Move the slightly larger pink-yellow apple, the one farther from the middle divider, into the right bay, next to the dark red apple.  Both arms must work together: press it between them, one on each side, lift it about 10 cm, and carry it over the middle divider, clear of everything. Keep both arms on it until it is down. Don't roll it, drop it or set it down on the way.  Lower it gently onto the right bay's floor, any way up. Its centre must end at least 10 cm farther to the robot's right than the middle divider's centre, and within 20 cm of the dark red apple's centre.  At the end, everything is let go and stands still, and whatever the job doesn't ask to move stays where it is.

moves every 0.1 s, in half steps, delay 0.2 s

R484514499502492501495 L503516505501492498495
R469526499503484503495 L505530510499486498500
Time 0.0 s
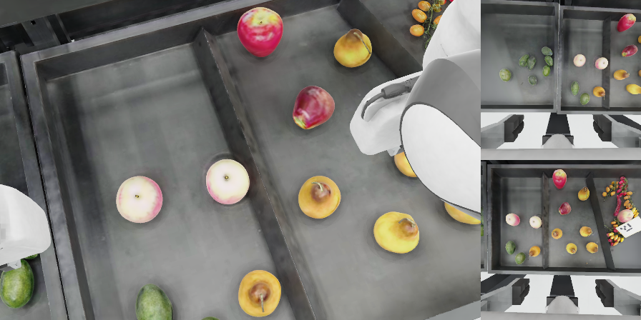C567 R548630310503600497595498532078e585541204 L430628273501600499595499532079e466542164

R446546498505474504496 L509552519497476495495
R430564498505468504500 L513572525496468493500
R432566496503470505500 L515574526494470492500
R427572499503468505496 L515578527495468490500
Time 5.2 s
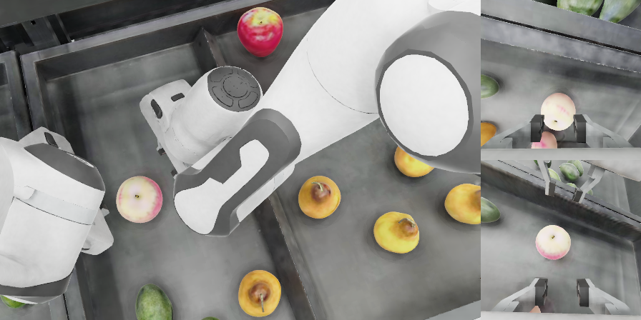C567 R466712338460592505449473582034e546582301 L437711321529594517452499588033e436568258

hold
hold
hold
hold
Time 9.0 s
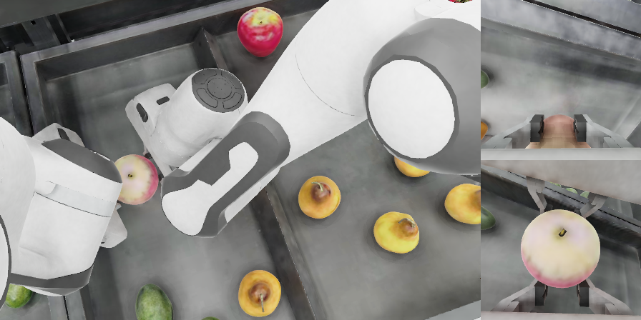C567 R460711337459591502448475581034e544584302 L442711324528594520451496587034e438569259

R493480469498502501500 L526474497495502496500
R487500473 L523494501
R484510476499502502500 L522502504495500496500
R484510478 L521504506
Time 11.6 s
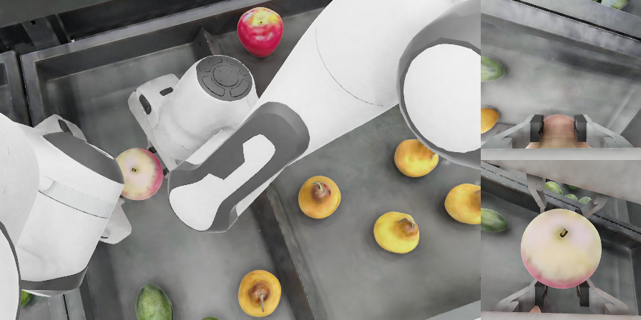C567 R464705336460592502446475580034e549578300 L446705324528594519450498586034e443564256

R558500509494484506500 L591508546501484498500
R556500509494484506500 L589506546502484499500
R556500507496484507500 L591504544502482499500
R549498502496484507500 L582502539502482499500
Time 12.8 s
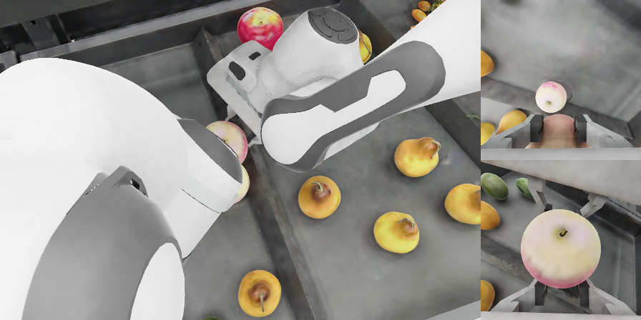C567 R496705350459591494433475570034e582581306 L480705334525594523435499576034e462569261

R549502517494482506500 L578500547505484504500
R556502517493482508500 L586500549503484503500
R562502517493482508500 L590500548504484501500
R555502512495484509500 L580500545504486501500
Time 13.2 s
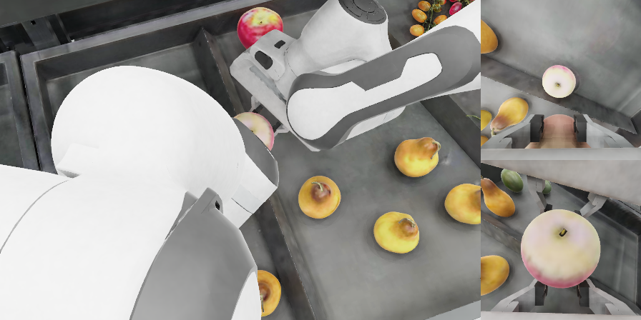C567 R508705355459591490428475565034e592582305 L494705338523594525430498571034e473571261

R561500512495482509500 L587500545502486501500
R563500513493482508500 L589498546502486501500
R555500510493482508500 L581498543500488500500
R561500512493482508500 L585498544502486501500
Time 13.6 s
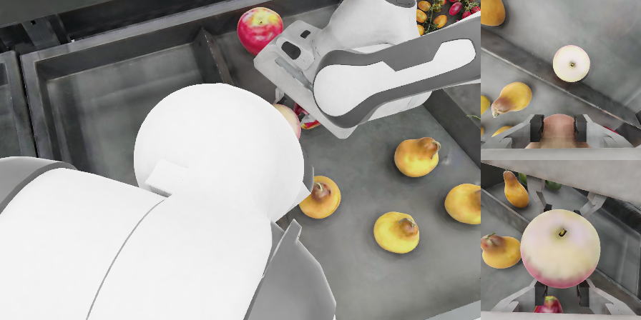C567 R519706359459590486424475560034e600584304 L506705342521594527425498566034e483574259

R565500511493482508500 L589498546502484501500
R556500509493482508500 L581498543502486501500
R562500510493482508500 L585498544503486503500
R566500510493482508500 L589498546503484503500
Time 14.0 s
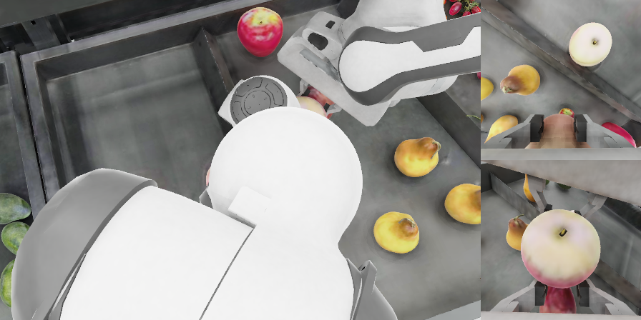C567 R530706363460590482420475554034e606586302 L518705345520594528420499560034e493578257

R558500507493482508500 L578496545503484503500
R562500508493482508500 L585496544505484504500
R566500510493480508500 L587498545505484504500
R553500505493484508500 L571498542505486504500
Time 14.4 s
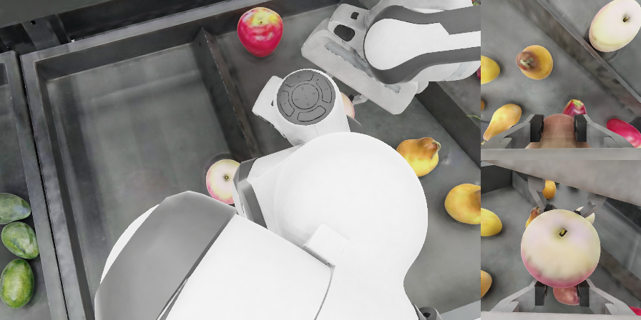C567 R540706367462590479416475548034e611588300 L530705348518594529416499554034e502583253

R557512505493484508500 L573506543505486506500
R561522504493482508500 L575514543505484506500
R555546504494482505500 L569532542505484506500
R549566502493482502500 L563548540507486504500
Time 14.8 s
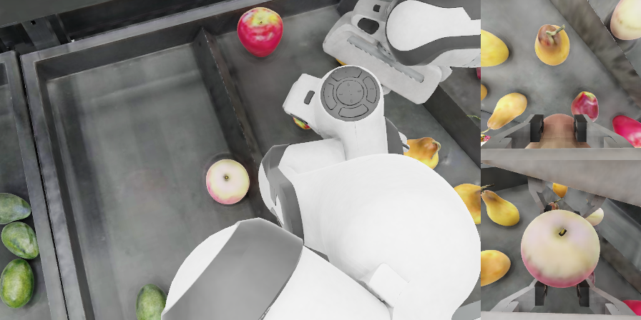C567 R550706370463589475413475542034e614590299 L541706350516594530412499548034e510590250

R528580498495486503500 L541564537508490502500
R509588497495490503500 L523572536506492500500
R497586495497494503500 L506570535507494498500
R493580496 L502564536507494496500
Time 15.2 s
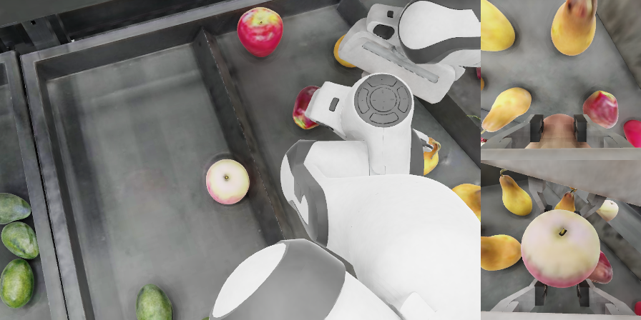C567 R558714372465589473410476536034e615595301 L550713352514594531410499543034e515600249

R494556494 L502538536507496496500
R495548494 L504530535507496496500
R498542493 L507524533507496496500
R500534492 L509514532507496496500
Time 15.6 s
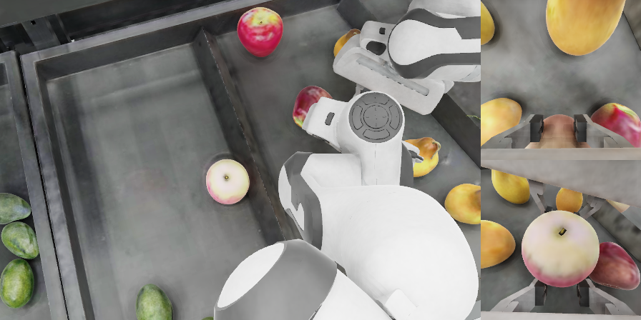C567 R557725372465589472410476536034e614603303 L550724352513594531409498542034e515609251

R501534490 L507516531507496496500
R499534489 L507514531507496496500
R499530489 L505510531507496496500
R497528489 L506510529509496497500
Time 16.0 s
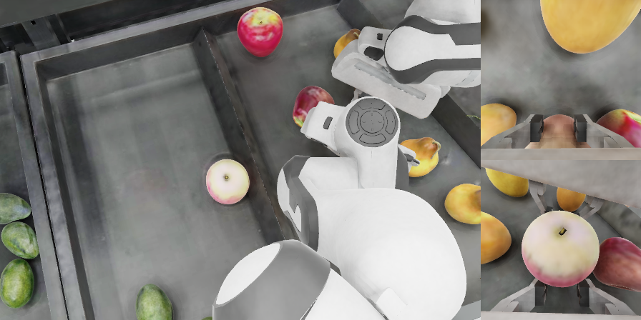C567 R557729373465589472410476536034e613607304 L550729352513594531410499543034e514613252

R499528489 L504508528509496497500
R499524489 L504504528507494496500
R497520489 L505502525507496496500
R495516488 L506502521505496497500
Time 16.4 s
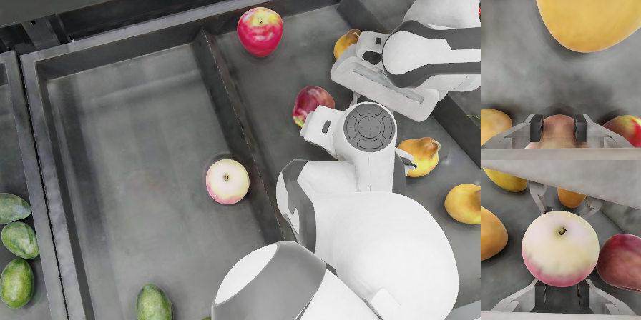C567 R557732373465589472410476536034e613609305 L550732352513594531410499543034e514616252

R496514486 L506498521505496497500
R496514486 L504498520505496497500
R498512487 L504498520505496497500
R498512487 L504496520505496497500
R498512487 L504496520505496497500
R498512487 L504496520505496497500
R498512487 L504496520
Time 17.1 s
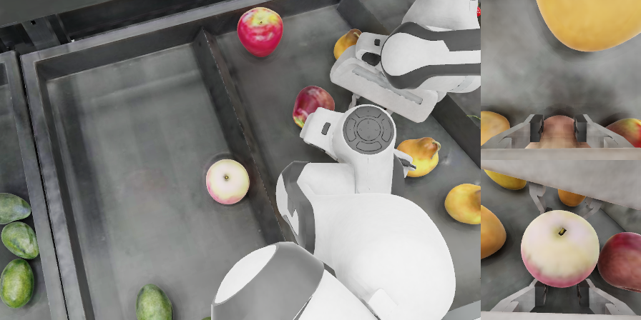C567 R557733373465589472410475535034e612610305 L550733352513594531410499543034e514617253

R498510487 L503496518
R496510484 L503496518
R496510484 L501496517
R496510484 L501496517
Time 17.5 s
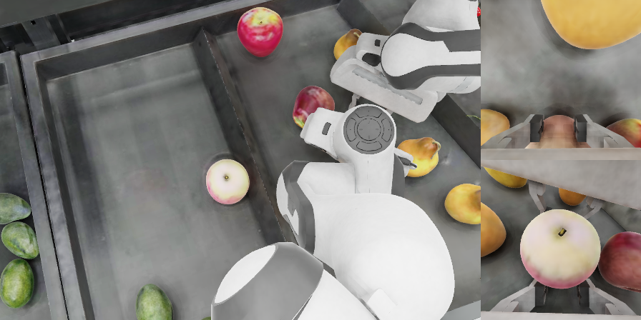C567 R557733373465589472410475535034e612610305 L550733353514594532409499542034e514618253

R496510484 L501496517
R496510484 L501494517
R496510484 L501494517
R496510484 L501494517
R496510484 L501494517
R496510484 L501494517
R506510500498500501500 L490496499502500501500
R516510515500500500500 L478496483501498502500
R517508520 L477492478
R519504520498500499500 L475488474498500501500
R519480518 L480474471
R521454515 L482462469
R520424510499502504500 L485436468497504503500
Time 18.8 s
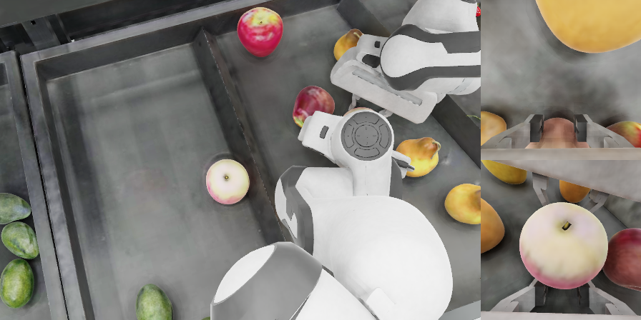C567 R558735374464589472410475535034e612612306 L549734352513593534409498540034e514618253

R522396504498504506500 L486418464496504505500
R526376497498504506520 L485402452496504507521
R531366486497504503520 L484392437496504507521
R537374467498502501524 L484396416495504509526
